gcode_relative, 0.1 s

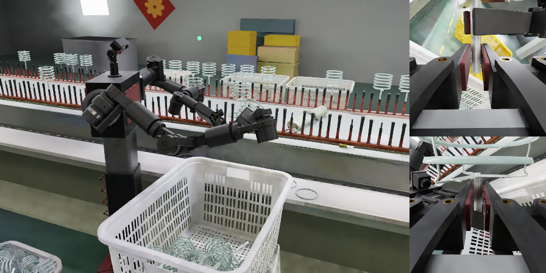R 557 -239 424, -20 88 -43, 77 -13 -62, 10. L 535 -248 397, 77 -55 -31, -23 -69 68, 12. Camera 551 -1715 915, -9 93 -34, 99 10 0

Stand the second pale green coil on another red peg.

T1 G91 G1 X0.0 Y0.0 Z0.0 A0.0 B0.0 C0.0 S23.6
T2 G91 G1 X0.0 Y0.0 Z0.0 A0.0 B0.0 C0.0 S0.0
